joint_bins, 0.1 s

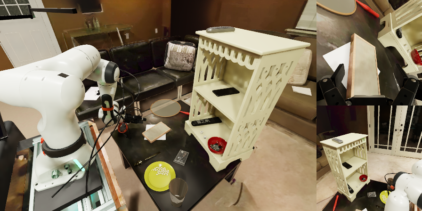R joints 49 89 10 -80 -105 104 111, 459 350 98, 86 -35 -36, 6 -65 76, 88. Camera 101 -499 915, 40 70 -59, 86 -51 -2

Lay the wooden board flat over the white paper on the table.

127 111 128 111 130 128 128 255
